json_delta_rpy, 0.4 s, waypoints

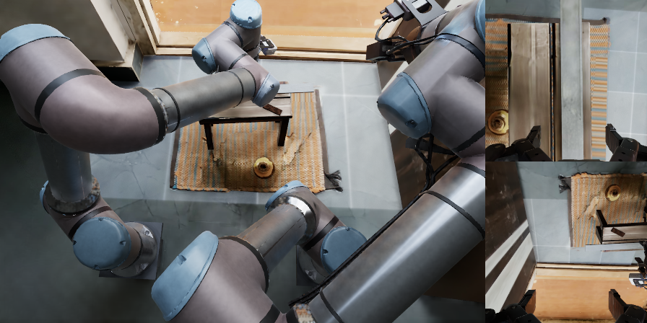R 376 -341 613, 49 -1 -87, 0 100 -2, 87. L 530 -31 250, 0 0 -100, 100 8 0, 81. Camera -49 -50 1170, 32 2 -95, 4 -100 0

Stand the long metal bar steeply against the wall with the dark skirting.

{"left": {"position": {"x": -0.4, "y": 0.7, "z": -34.3}, "rotation": {"roll": 0.0, "pitch": 0.1, "yaw": -0.1}, "grip": 0.71}}
